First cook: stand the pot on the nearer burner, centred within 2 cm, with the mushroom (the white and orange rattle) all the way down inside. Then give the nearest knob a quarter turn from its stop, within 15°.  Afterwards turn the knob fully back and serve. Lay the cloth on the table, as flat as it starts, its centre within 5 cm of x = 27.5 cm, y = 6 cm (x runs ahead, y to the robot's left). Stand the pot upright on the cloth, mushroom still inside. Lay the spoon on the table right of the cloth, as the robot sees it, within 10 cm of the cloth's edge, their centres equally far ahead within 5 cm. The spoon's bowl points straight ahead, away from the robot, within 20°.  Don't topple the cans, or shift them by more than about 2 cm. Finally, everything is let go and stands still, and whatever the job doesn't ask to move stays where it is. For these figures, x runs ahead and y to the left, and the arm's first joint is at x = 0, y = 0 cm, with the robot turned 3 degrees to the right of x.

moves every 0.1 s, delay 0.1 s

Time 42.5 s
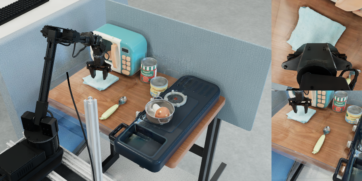C537 R467704537501600501402501522040

hold
R498500501
R498500500
hold
R498501500
R498500501
R498500500
R498500500
R498500500
hold
hold
R498500500
R498500501
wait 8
R497509494
R495517489498500501500
R496517490
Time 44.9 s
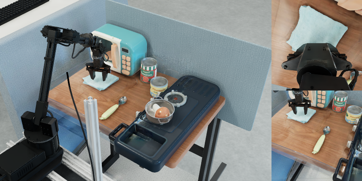C537 R467706536502600500402501521040

R498513498
R500505496501501500500
R500498492502501500500
R496499477
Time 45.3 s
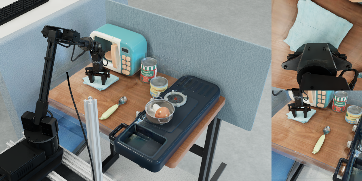C537 R466709534502600500402502521040

R493499465499501501500
R491500457
R491500457
R493499460
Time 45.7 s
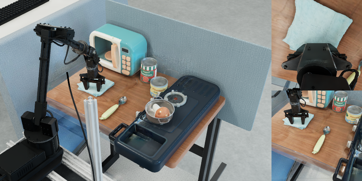C537 R461709519502600500402502519040

R494500462
R495500467
R496500472
R497500477501502501500
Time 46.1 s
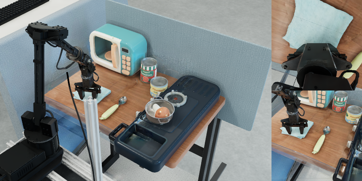C537 R459709508502600500402502519040

R498500481
R499497484
R499493487
R502489495
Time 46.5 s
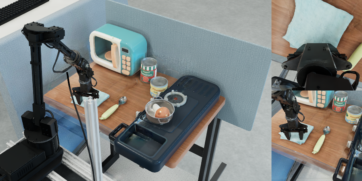C537 R458709501501600500402501519040

R504485504502501499500
R503490504
R502497502501501500500
hold
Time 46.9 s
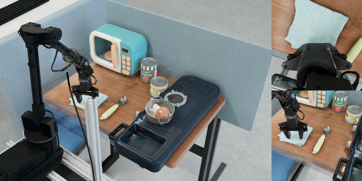C537 R458706501501600501402501520040

hold
R501498500
R501498500
hold
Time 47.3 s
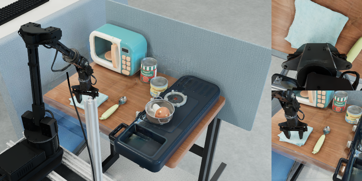C537 R458706501501600501402501520040

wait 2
R504485501501500499500
R507472501502499498500
R527469492502499496500
R545473479500499494500
R557478472499502493495
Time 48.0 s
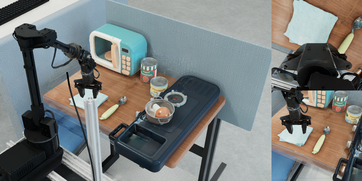C537 R464697499504600500401504517040

R561480470499502493495
R560483470499503494492
R557486469498503495495
R551488471498502496494
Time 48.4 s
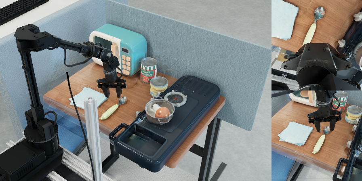C537 R490688487515599500402515515032

R546490472498503497500
R539491475498503497495
R534492478499502497500
R528497482499501498500
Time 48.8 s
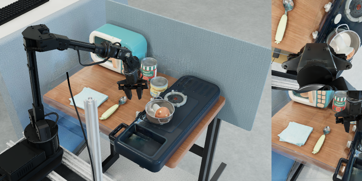C537 R506683479520598498403520516027

R525501485499501498500
R512511489499500500500
R502518491498501502500
R499512495
